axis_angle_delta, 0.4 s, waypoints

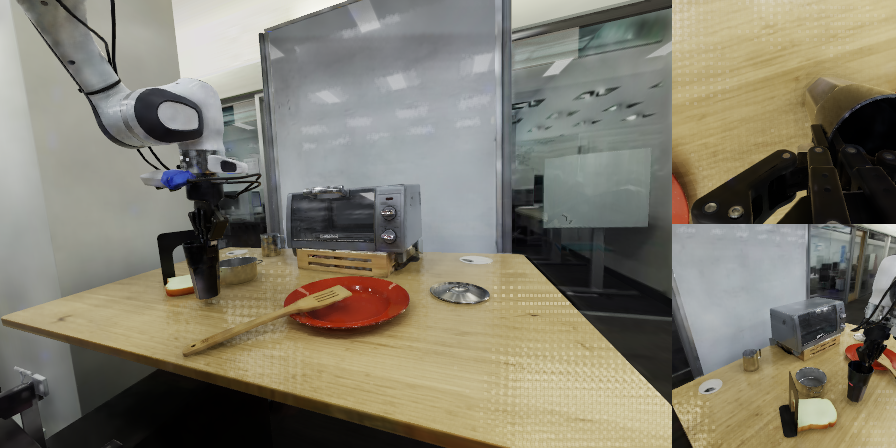R 486 65 131, 1 11 -99, 18 98 11, 6. Camera 86 -478 250, 87 47 -13, 47 -88 -7

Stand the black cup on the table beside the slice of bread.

position: 1.0 -0.1 -1.4; rotation: 0.05 -0.62 0.78 0.9; gripper: 0.0
